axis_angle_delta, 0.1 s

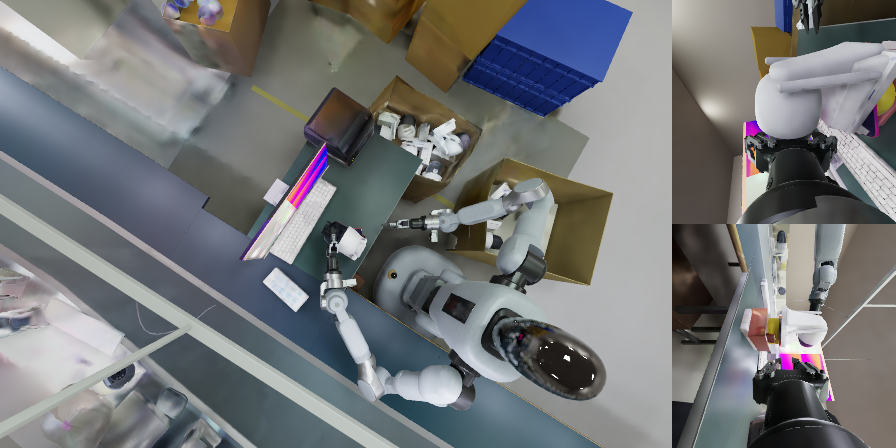R 393 -159 141, 83 56 0, 0 0 100, 23. L 581 -9 251, 55 -80 -24, 0 29 -96, 101. Camera 526 38 1528, 4 -6 -100, -85 -52 0

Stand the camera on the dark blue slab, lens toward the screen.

right position: 0.0 0.0 0.0; rotation: 0.94 -0.35 0.02 0.1; gripper: 2.4
left position: -0.1 0.6 0.1; rotation: 0.74 0.64 0.22 0.1; gripper: 10.2
